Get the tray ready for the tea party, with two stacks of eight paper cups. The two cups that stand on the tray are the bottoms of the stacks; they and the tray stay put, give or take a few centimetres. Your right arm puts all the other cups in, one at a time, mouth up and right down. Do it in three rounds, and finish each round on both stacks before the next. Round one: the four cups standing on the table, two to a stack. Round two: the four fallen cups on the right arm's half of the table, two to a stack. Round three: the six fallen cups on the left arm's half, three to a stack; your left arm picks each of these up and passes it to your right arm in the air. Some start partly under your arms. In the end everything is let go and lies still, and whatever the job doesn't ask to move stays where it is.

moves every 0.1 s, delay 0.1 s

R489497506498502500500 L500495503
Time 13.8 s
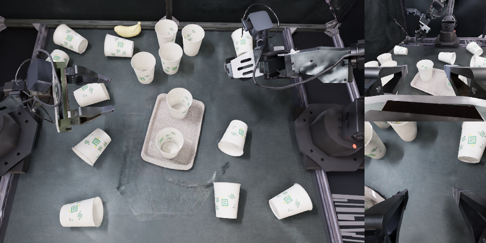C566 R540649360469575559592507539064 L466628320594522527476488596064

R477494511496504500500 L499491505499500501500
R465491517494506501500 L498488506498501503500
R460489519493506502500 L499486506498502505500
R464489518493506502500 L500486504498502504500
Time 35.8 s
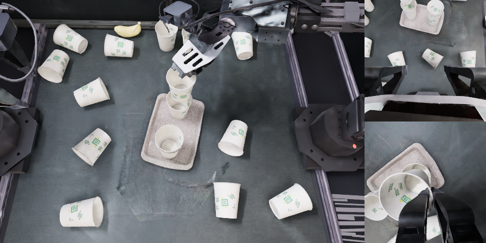C566 R506637342472595511568512572002 L431611311546589503499498600064

R498497496
R498497496
R497496496
R498497497
R498498498
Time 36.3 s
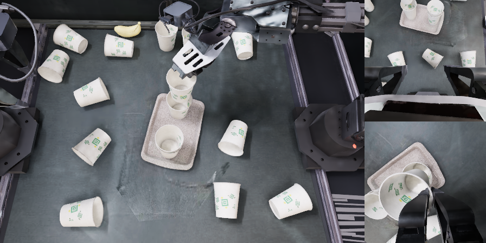C566 R506637341471595511567512573002 L431611311546589503499498600064

hold
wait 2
R501507500
R503516499499501500499
R503524499
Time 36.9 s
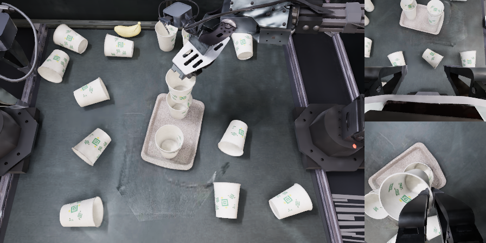C566 R505638341470595511567513573002 L431611311546589503499498600064

R502527499
R501527500
R502530500
R502528500
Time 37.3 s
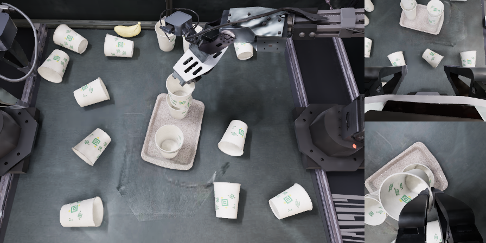C566 R505645340469594511567514573002 L432611311547588503499498600064

R502527501
R502525500
R502522500499501499499
R502519501
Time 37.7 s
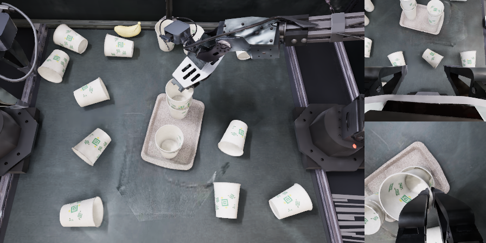C566 R505650340468594511566514573002 L432611311547588503499498600064

R501516501500501499499
R502512500
R503511501
R504510500499501498524
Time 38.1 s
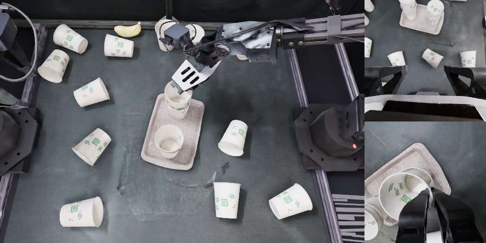C566 R504652341467594511566514574005 L432611311547588503499498600064

R504509500499501498524
R504509500499501498517
R503508500
R503506500
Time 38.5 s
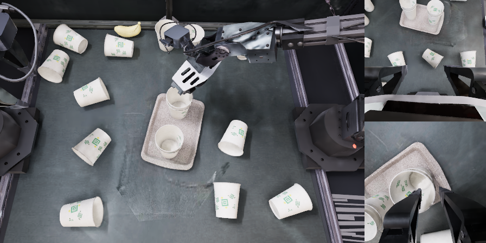C566 R505654340468594511566514573025 L432611311547588503499498600064

R502504501
R501502500
R498492502500501501500
R497483502501501502500
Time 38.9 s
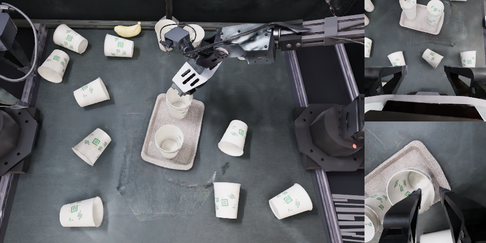C566 R505654340469595510567514573025 L432611311547588503499498600064

R496469505
R493454509501502504500
R499462522501506503500
R507477535500511501500
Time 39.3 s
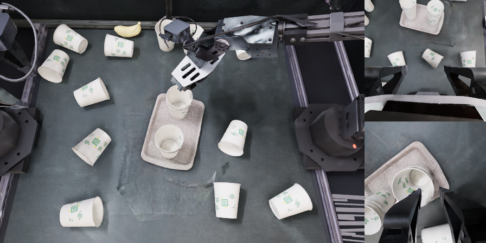C566 R505646342470595511569514571025 L432611311547588503499498600064

R510490537500512499505
R509493540501513500500
R508496540501513500500
R506497538501512500500
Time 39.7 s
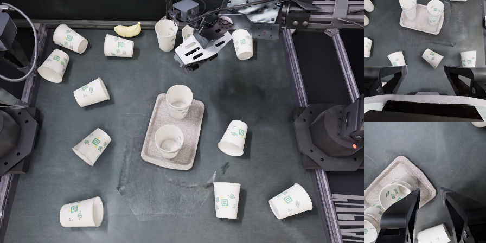C566 R509645355473595515579513560029 L432611311547588503499498600064

R508499541501513500500
R508499542501514500500
R508499540501513500500
R509499541501513501500
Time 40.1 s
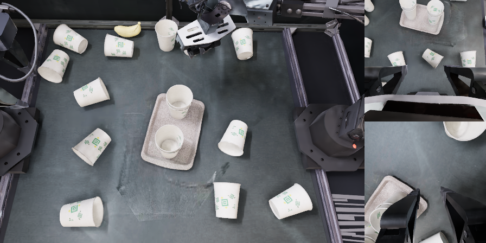C566 R512647369477595519588512546029 L432611311547588503499498600064

R510500541502513501500
R510499540502512501500
R509499538502512501500
R507499536502511501500
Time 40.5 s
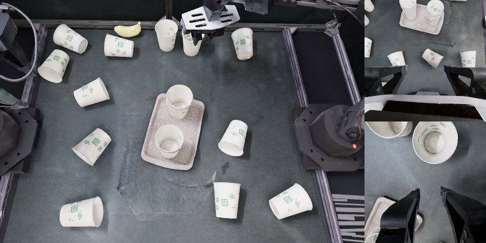C566 R516649381481595522594512532029 L432611311547588503499498600064

R506499532501510501500
R504497527501508501500
R503496519502505501500
R502498515502504501500
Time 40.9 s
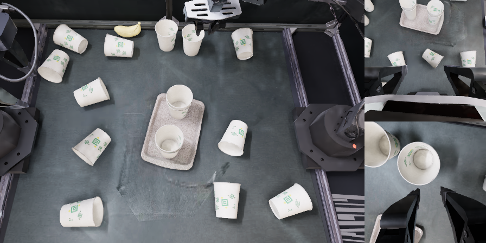C566 R518651390483596524597512522029 L432611311547588503499498600064

R500499514502504501500
R500500513502504501500
R500499513502503501500
R500498512502503501500
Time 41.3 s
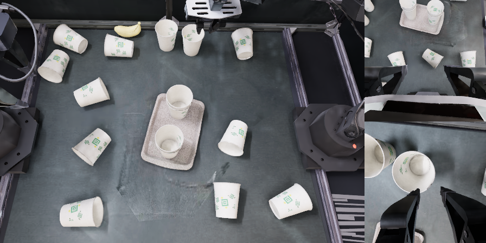C566 R519653393484595525598511517029 L432611311547588503499498600064

R500498512501503501500
R500497512502503502500
R500497511502503501500
R499495508
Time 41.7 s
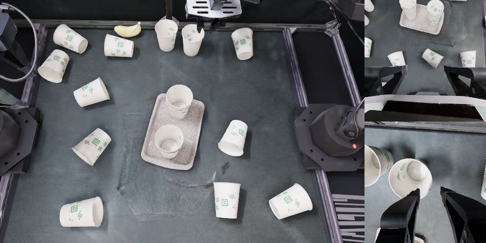C566 R520654395485595526598512514029 L432611311547588503499498600064

R499495506
R498494505
R498493505
R498492505
R498492505
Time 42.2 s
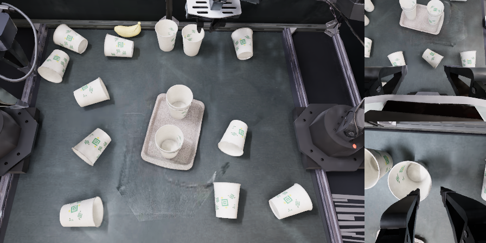C566 R520654396485595526598511514029 L432611311547588503499498600064

R499495503
R500497502
R500497501
R500497502
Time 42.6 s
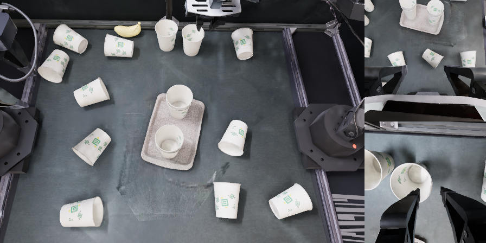C566 R520653396485595527598511514029 L432611311547588503499498600064

R499498501
hold
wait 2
R501509500
R502518499499500499500
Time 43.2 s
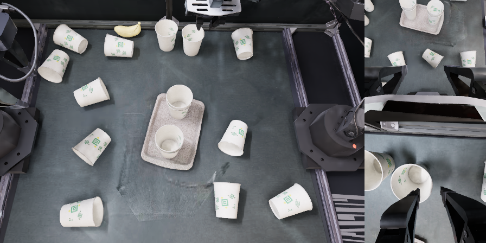C566 R519653397484595528598512514029 L432611311547588503499498600064

R502527500
R504535499498500498500
R502531500
R502527499499500500500
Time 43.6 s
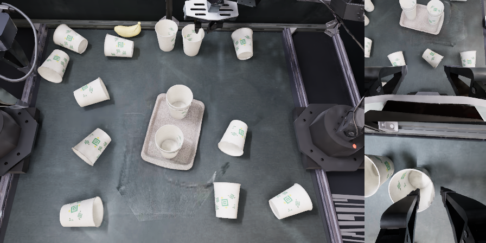C566 R518660398484595528598513514029 L431611311546588503499498600064

R502519498
R503513497
R504511496
R505511496
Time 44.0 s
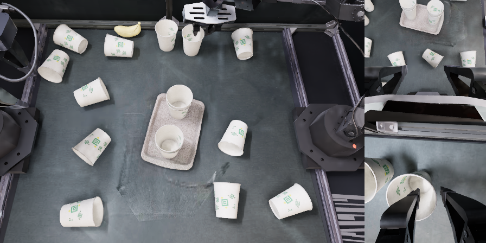C566 R518662399482594529598514514029 L431611311546588503499498600064

R505510496498500498471
R503508496498500498471
R502505498499500499484
R501503499
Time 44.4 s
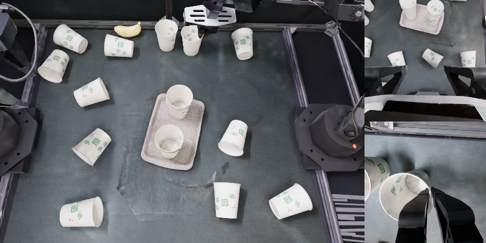C566 R518664398484595528598513514002 L431611311546588503499498600064

R501503499
R502503499
R500493500
R498483501501500501499
R498469495501498501499
R497455489502495502499
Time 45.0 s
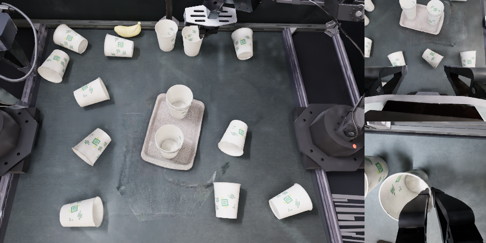C566 R520663397486596526598511513002 L431611311546588503499498600064

R492447473502489503499
R488447460502485502499
R483456455502484502499
R480465459501485502499
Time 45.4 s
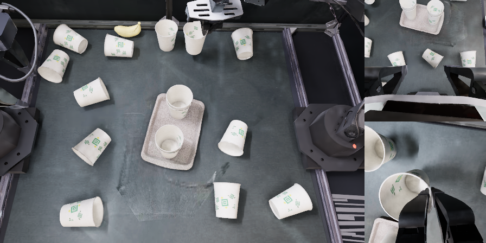C566 R518649386482595524596511526002 L431611311546588503499498600063

R480469465501486503499
R478469468502487503499
R475467470503487504499
R472466470503487505499
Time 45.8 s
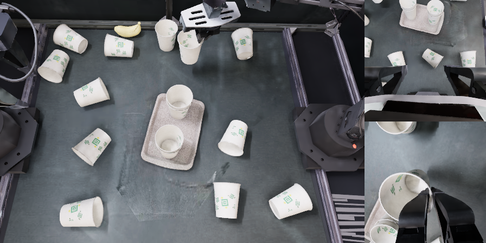C566 R512642372478596520590512542002 L431611311546588503499498600063

R468460465503485507499
R465455461503483508499
R469457459503483507499
R473463459503483506499
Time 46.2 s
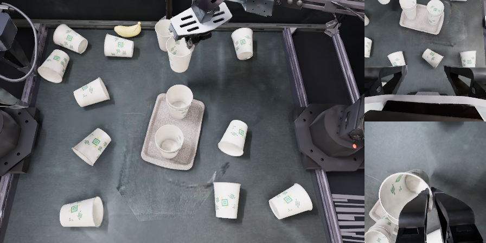C566 R504634361472595517582514555002 L431611311546588503499498600063

R478467463503485505499
R482473462502486504499
R485479460502485503499
R488482458501485503499
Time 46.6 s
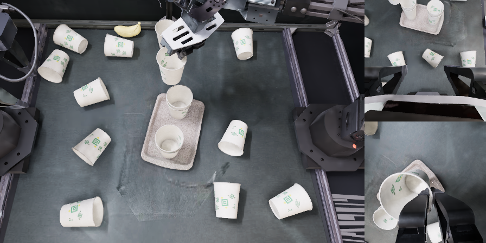C566 R499630347469594513572514568002 L431611311547588503499498600063

R490484457501485502499
R492488456501485502499
R493491456501485501499
R495494456501485501499
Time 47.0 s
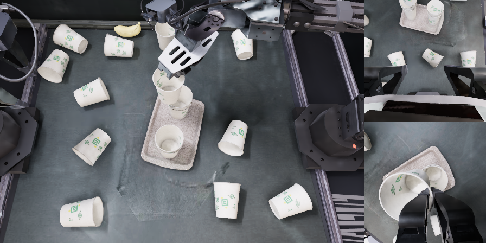C566 R497630333469595508560513579002 L431611311547588503499498600063

R497496459501487501499
R498496465500488501499
R498495471500490501499
R498494481501493502499
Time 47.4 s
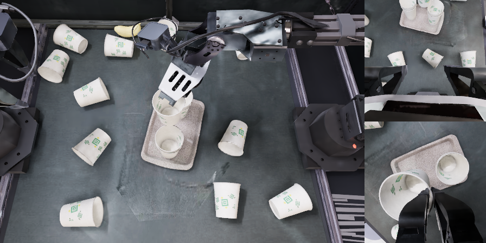C566 R497631321470595503549512586002 L431611311547588503499498600063

R498494484501494502499
R498495485501494502499
R498496485500494502499
R498496487500495502499
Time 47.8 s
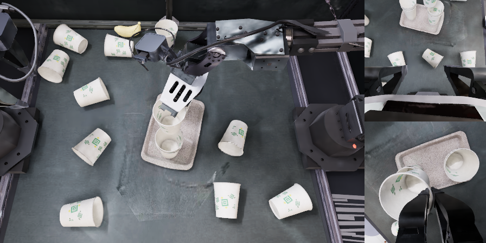C566 R497632316470595502544512589002 L431611311547588503499498600063

R497496488500496502499
R497496488501495502499
R497496488501495502499
R498497488500495502499
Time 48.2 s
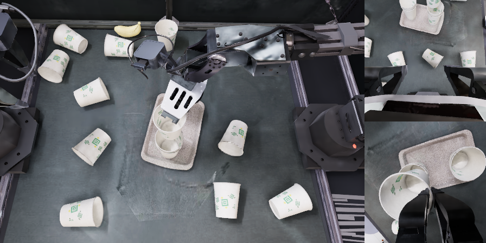C566 R497633313470595501541512590002 L431611311547588503499498600063

R498496492500497502499
R498495495
R498495495
R498496496
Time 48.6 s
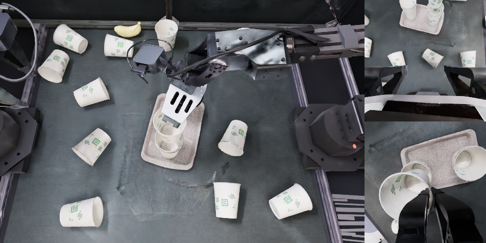C566 R497633312469595500540512591002 L431611311547588503499498600063

R498495496
R498495495
R498495497
R498495498
R499495500
R499495500
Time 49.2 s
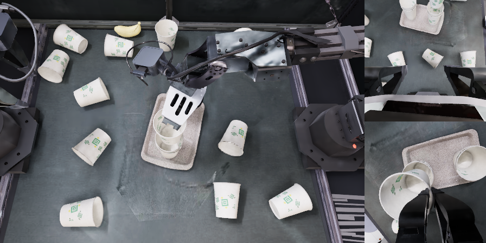C566 R497633311469595500539512591002 L431611311547588503499498600063

R499495500
R499497500
R498498500
R499498500
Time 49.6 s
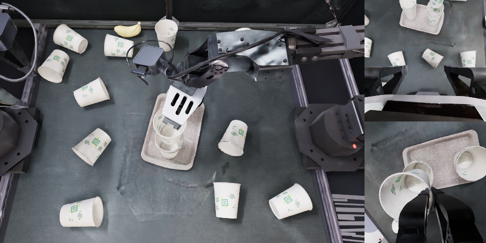C566 R497632311468595500539513591002 L431611311547588503499498600063

R499498500
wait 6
R501508501
R503517501499500499499
R504525500
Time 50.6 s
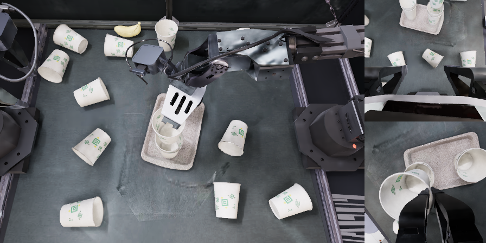C566 R496633311467594500538514591002 L431611311547588503499498600063

R504530500498500498499
R503532501
R503534502
R504533503
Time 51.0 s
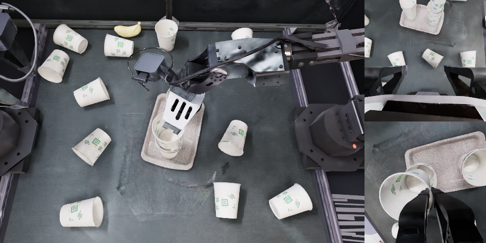C566 R496639310466594498537516592002 L431611311547588503499498600063

R504532503
R505529504500501497499
R505527503
R504523503500501498499
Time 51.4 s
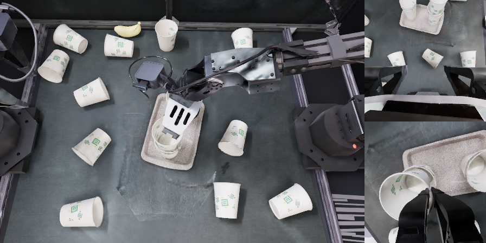C566 R495645310465594498537516592002 L431611311547588503499498600063

R504521503
R505518503
R506515503500501497499
R506514503500501497524
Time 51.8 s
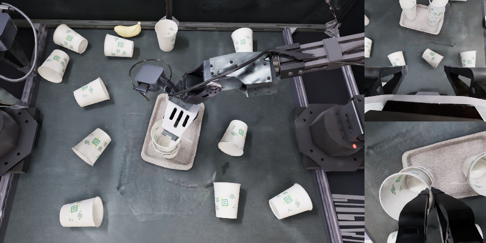C566 R495646310464593498537516592002 L431611311547588503499498600063

R506513503500501497524
R506513503500501496517
R506513503500501496500
R505509503500501497500
